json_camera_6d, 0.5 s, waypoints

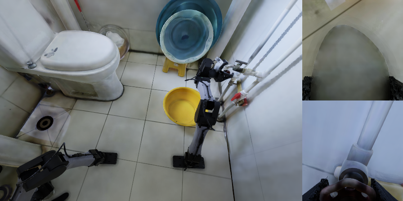R 496 -167 866, 100 5 -2, -5 66 -75, 47. L -620 496 775, -41 4 91, 74 -56 36, 81. Camera 972, 1 -52 -86
{"right": {"position": [0.496, -0.167, 0.866], "rotation": [0.023, -0.748, -0.663, -0.048, 0.662, -0.748], "gripper": 0.047}, "left": {"position": [-0.620, 0.496, 0.775], "rotation": [-0.529, -0.825, -0.197, 0.745, -0.563, 0.358], "gripper": 0.081}}

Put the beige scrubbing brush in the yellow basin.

{"right": {"position": [0.495, -0.167, 0.869], "rotation": [-0.015, -0.047, -0.999, -0.043, 0.998, -0.046], "gripper": 0.036}, "left": {"position": [-0.598, 0.461, 0.739], "rotation": [-0.537, -0.820, -0.195, 0.744, -0.570, 0.348], "gripper": 0.068}}
